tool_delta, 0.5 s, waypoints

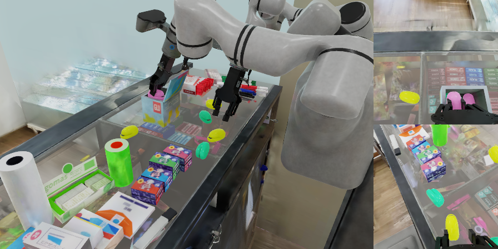R 101 389 710, -32 90 -29, -54 7 84, 41. L -97 353 798, -37 91 21, 50 1 87, 20. Camera 463, 0 51 86, 100 0 0

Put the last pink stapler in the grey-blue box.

R494499511502500498501 L500498501500500500511
